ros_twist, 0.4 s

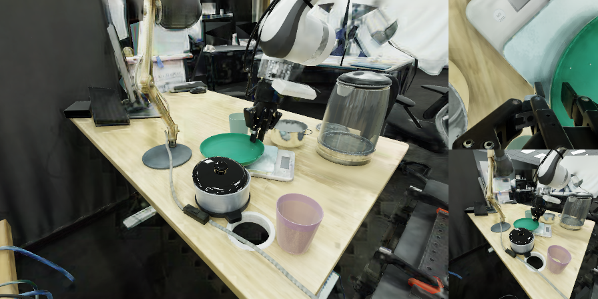R 580 69 51, 3 25 -97, 17 95 25, 26. Camera 201 538 340, 66 -58 -48, -67 -74 -1

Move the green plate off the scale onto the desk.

twist: {linear: {x: 0.000, y: 0.002, z: -0.005}, angular: {x: 0.00, y: 0.00, z: 0.01}}
gripper: {position: 0.000}
